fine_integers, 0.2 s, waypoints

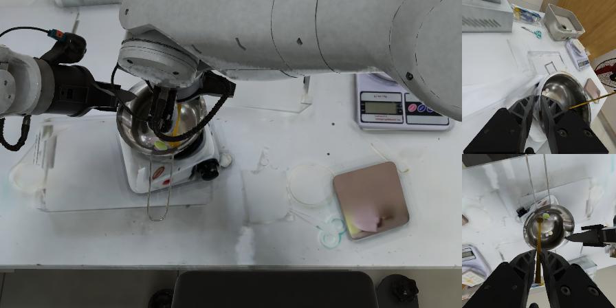R 422 123 202, 25 10 -96, 23 96 16, 10. L 456 219 122, 33 -57 -75, -45 -80 41, 9. Camera -4 0 943, 41 6 -91, 2 -100 -6
42161,12331,20208,3587,28741,1897,990,45647,21911,12218,24841,-4811,6204,853

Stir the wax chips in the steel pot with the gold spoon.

42193,14406,20233,3599,28732,1911,0,45648,21896,12232,24834,-4806,6204,0
